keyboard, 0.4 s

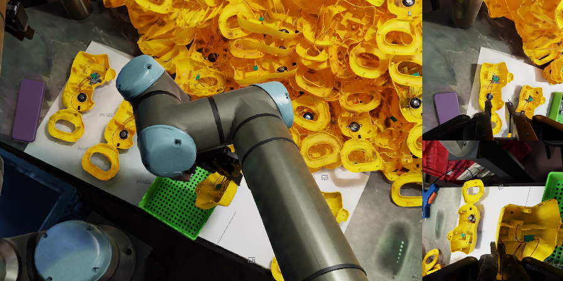R 48 853 209, 51 80 -31, -78 58 23, 4. L -374 765 483, 36 93 0, 91 -35 -20, 21. Camera 998, 0 95 32, 100 0 0

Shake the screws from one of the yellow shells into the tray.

R> d28 f25 s57 i10 e2 j23 x4 L> a1 f75 x1
